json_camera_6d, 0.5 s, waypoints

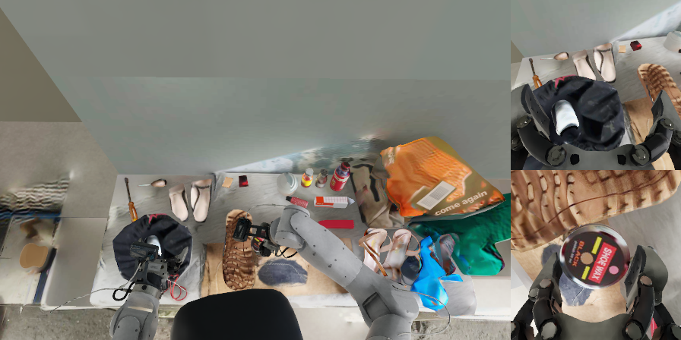R 24 236 1226, -32 34 88, 28 -86 44, 80. L -259 209 1097, 17 -74 66, 99 15 -8, 126. Camera 1281, 0 -45 -89
{"right": {"position": [0.024, 0.236, 1.226], "rotation": [-0.904, -0.386, -0.182, 0.278, -0.856, 0.436], "gripper": 0.080}, "left": {"position": [-0.259, 0.209, 1.097], "rotation": [0.039, -0.660, -0.750, 0.985, 0.150, -0.080], "gripper": 0.126}}

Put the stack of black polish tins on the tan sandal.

{"right": {"position": [-0.022, 0.188, 1.249], "rotation": [-0.921, -0.321, -0.219, 0.198, -0.872, 0.447], "gripper": 0.039}, "left": {"position": [-0.259, 0.209, 1.097], "rotation": [0.039, -0.660, -0.750, 0.985, 0.150, -0.080], "gripper": 0.126}}
